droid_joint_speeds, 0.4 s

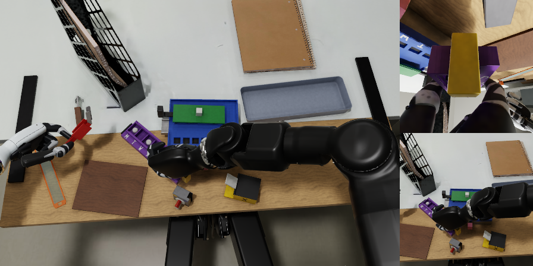R joints -90 -12 109 17 -79 -5 -16, 434 138 86, 46 53 -71, -76 65 -1, 50, tips 10 35 210, 15 98 204, -3 54 137, -25 64 135, -47 75 135. L joints -55 73 -82 17 -56 -11 -11, 464 337 114, 18 -96 -20, 87 26 -42, 8, tips 9 63 194, 17 125 183, 25 88 133, 47 95 126, 69 106 120. Camera 119 51 891, 42 0 -91, -1 -100 0

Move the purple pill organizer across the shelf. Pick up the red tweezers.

[0.00, -0.06, 0.00, -0.05, 0.02, 0.00, 0.04, 0.99, 0.000, 0.000, 0.000, 0.000, 0.000, 0.000, 0.000, 0.000, 0.000, 0.000, 0.000, 0.000, 0.000, 0.000, 0.000, 0.04, 0.03, 0.03, -0.01, -0.13, -0.01, -0.06, 1.00, 0.000, 0.000, 0.000, 0.000, 0.000, 0.000, 0.000, 0.000, 0.000, 0.000, 0.000, 0.000, 0.000, 0.000, 0.000]
